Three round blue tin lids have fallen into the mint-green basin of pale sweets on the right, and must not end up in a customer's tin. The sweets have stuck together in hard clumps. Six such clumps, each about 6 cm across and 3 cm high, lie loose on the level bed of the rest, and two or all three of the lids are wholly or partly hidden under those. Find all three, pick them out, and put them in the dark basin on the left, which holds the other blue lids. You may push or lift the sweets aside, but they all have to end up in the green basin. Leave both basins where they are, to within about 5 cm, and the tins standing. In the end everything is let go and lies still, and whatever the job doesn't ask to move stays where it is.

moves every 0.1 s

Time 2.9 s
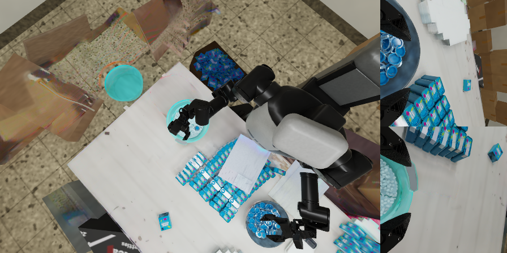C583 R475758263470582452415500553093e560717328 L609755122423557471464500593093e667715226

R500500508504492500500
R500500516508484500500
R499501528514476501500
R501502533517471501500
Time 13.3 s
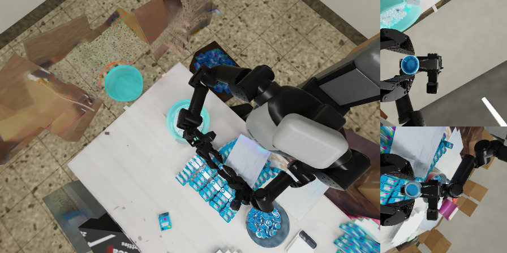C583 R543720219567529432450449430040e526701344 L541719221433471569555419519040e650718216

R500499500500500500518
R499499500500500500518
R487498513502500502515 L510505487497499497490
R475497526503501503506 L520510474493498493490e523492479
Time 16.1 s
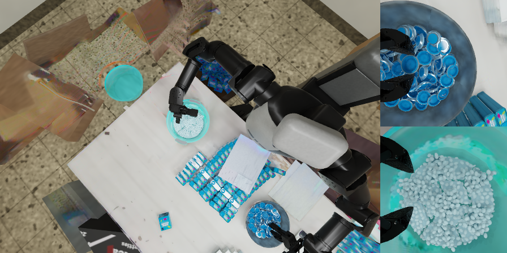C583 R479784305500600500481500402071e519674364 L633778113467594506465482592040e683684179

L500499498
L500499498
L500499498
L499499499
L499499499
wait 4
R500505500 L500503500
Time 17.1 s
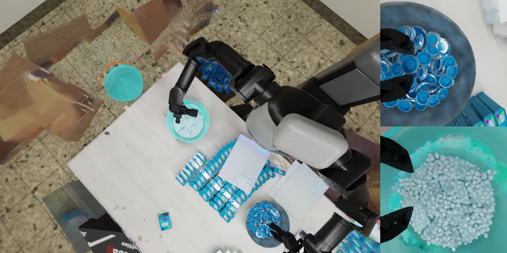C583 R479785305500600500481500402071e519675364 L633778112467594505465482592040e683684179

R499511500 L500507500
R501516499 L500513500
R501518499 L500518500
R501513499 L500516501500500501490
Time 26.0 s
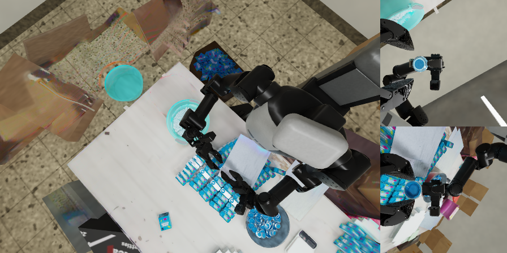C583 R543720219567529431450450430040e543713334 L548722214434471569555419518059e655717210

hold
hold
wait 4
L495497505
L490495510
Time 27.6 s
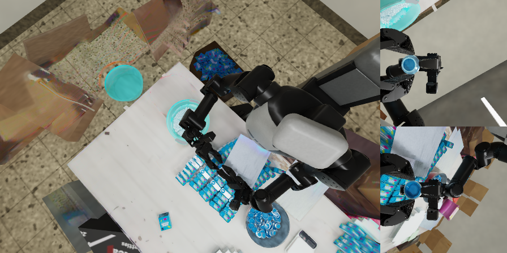C583 R542720219567529431450450430040e543713334 L540718221433470568555419519040e652718212

L501500502500501500492
L501500502500501500492
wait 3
R500500500500501500518
R499500500500501500518
R491499509500500501515 L510506488496499496490
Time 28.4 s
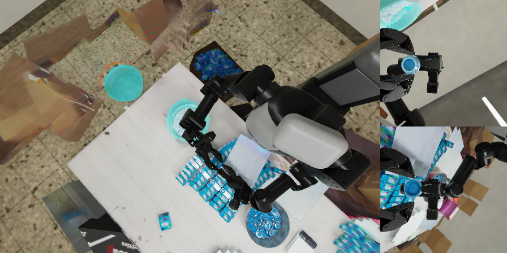C583 R542720219566529431450450430051e543713334 L540718222434470569555418518040e652718212

R485498518501499502506 L521512474491497492490
R474511535503493511528 L536520454484495486490e537484474
R468523548505488520527 L546525444481494482490e543478469
R462533552507485526521 L551527437479494481490
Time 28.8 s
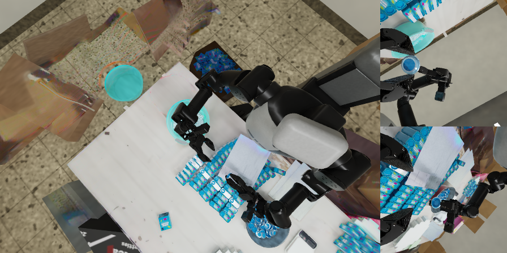C583 R532726235567546442471445422079e534707340 L556727204427501569535415538040e666711202

R464537553508483528508e457467521 L551526439479494481490
R464540554509483529500e459463523 L551526438479494480490
R465541557509482530500 L551526439479495481490
R467541556509482529500 L551526439479495481490
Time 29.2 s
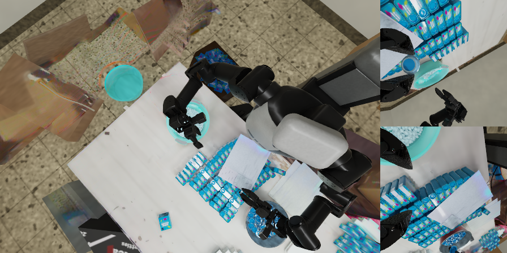C583 R519741255555575462511449415083e522696347 L574737183428536559512422561040e679700193

R465539555509482528500e486474517 L552526439480495481490
R465539556509482528500e490475519 L552524439480495481490
R466539558509482529500 L552525439480494480490
R473541549508486524500 L552525440480494480490
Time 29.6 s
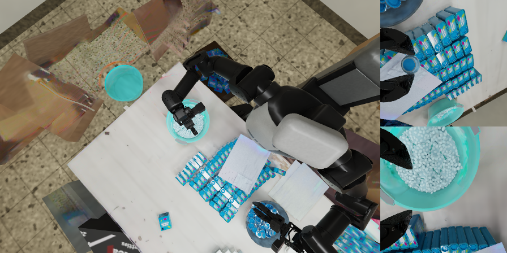C583 R503758278524596485552474418083e519689353 L595748159439569539486443581040e687688186

R477542539507489519500e519511506 L552524441480495481490
R483547525507495512500e514514497 L546529448483496484490
R485550516507499508500 L540534455486497486490
R492542508505500505500 L534543467490497489490
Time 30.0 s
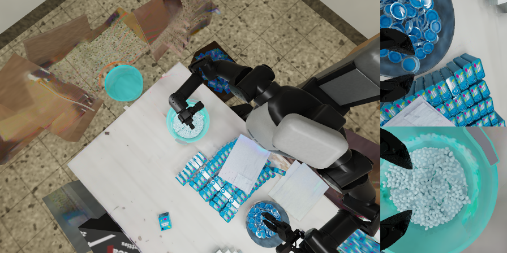C583 R494779292502600498563497422083e525695351 L616763135459590514470472591040e690682184

R495530504503500503500e500504496 L528548473492498492490
R496514501e491490505 L521541481495498494490
R499503503 L516531485496498495490
L507515490497499498490
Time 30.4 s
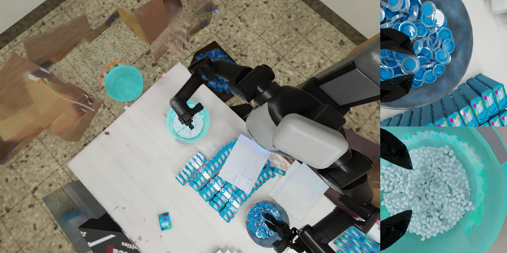C583 R492785292500600500563500422083e525695351 L624777128466594506466482592040e688684184

Re497496502 L501504497
Re497496502 L499499498
L499499498
R502500499 L499499498
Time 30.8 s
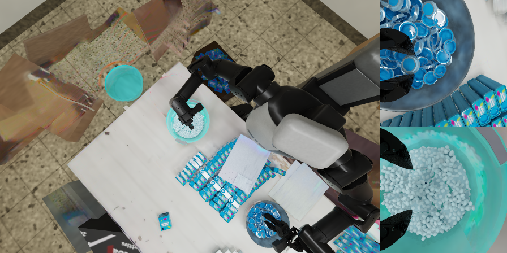C583 R492785292500600500563500422083e524695351 L625778128467594506466482592040e688685184

L499499498
L499499498
hold
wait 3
R499506500 L500503499
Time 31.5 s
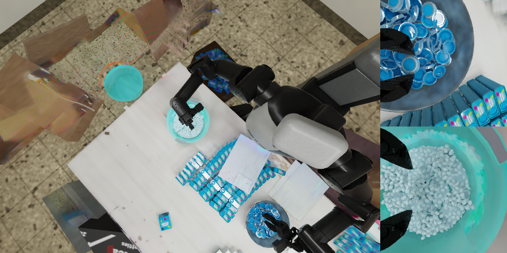C583 R493785292500600500563500422083e524694351 L624778127466594505466483592040e688685184

R499512500 L500507499
R499516500e494496499 L502514500
R499517500e492494500 L502519501
R497512503 L502517501
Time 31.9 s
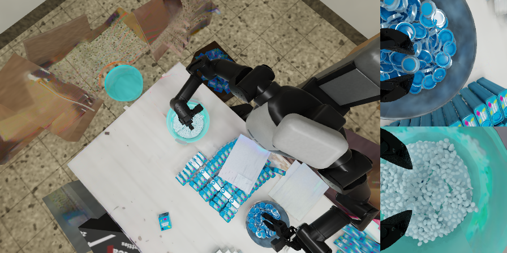C583 R493791292501600500563499422083e523694351 L624783126466594505466483592040e686687184

R499507501 L501513502
R498503499500500501460 L501506501501500500520
R499502499500500500460e494494501 L501503501501500500520
R500501499500500500464e494494502 L502503502501500500516
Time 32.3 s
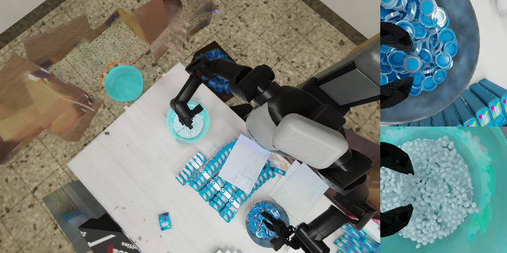C583 R492792292500600500563500422061e522693350 L624785126466594505466482592055e685687184

R498500501501500500481 L501502502501500500507
R499500500500500500482 L501501502
R499500500500500500482 L501501502
L501501502
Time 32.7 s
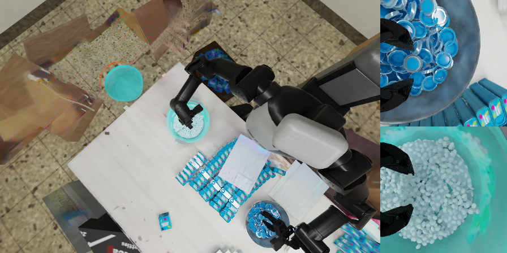C583 R492792292501600500563500422060e521692351 L624785126466594506466482592059e686687184

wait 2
R500492500 L500490502
R500484500 L498479503
R495473496 L494461502
R492466492 L493450503
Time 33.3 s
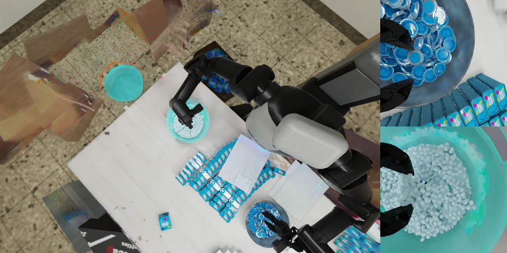C583 R492785291501600501563500422060e519690351 L623775129466594507465480592059e688684184

R481472479e480488490 L493456500
R473482471499499502490e476494478 L494466499
R472495468 L497483500
R474505466 L499493498
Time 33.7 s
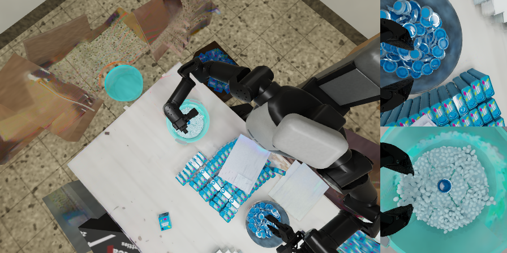C583 R482780281500600500563500423060e512689343 L622764130466594506466481592059e690681183

R483517476
R491523487
R498520496e495499491 L499498499
R500512498e494495497 L499498499
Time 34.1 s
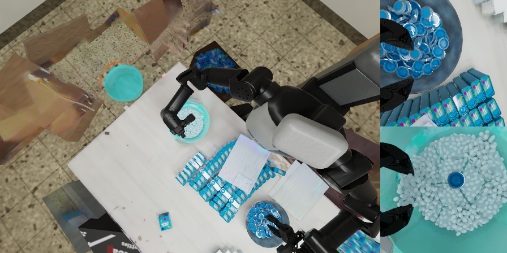C583 R479787275500600499563499422060e510692335 L622764130466594506466481592059e690681183

R498505502501500500516
R499502502501500500516
R500500501501500500514
R500500500500500500506
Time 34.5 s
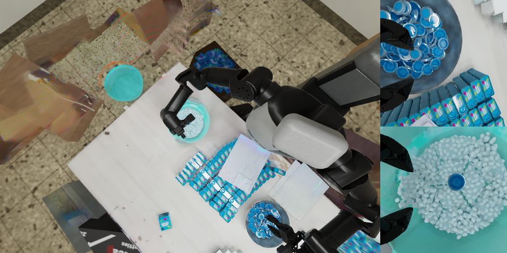C583 R479788276500600500563500422075e509691334 L622764129466594506466481592059e690681183

hold
hold
hold
hold
R501492501
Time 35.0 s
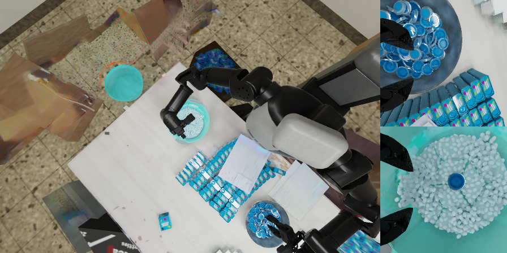C583 R479788276500600500563500422075e509691335 L622764129466594506466481592059e690681183

R501483501
R509483513500500501482
R519488525500500501482
R530501537501500500486
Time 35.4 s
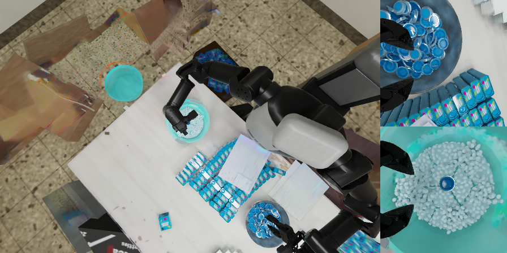C583 R484782282499600499563500422061e511687344 L622764129466594506466481592059e690681183

R534510542501500499494e513478542
R530512537e510479533
R521510529
R511505514
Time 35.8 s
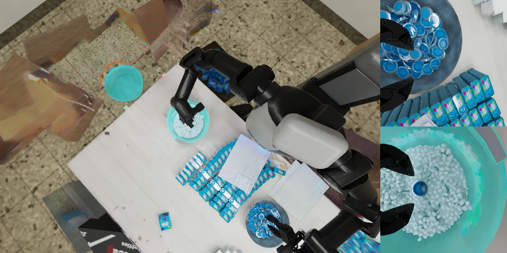C583 R494786294500600500563500422058e515681356 L622764129466594506466481592059e690681183

R504501506
hold
R498499499
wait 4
R499506500
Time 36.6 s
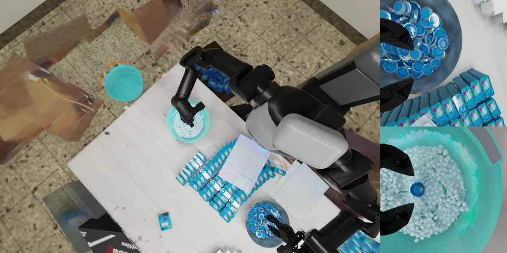C583 R494786295500600500563500422058e515681356 L622764129466594506466481592059e690681183

R499511500
R500517500500499500500
R500519499
R502514499
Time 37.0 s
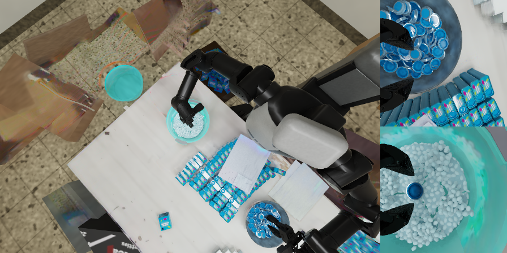C583 R493792294499600500563500422058e516684355 L622764129466594506466482592059e690681183

R503508500
R502504500500500500473
R501502500500500500473
R502502500500500500479
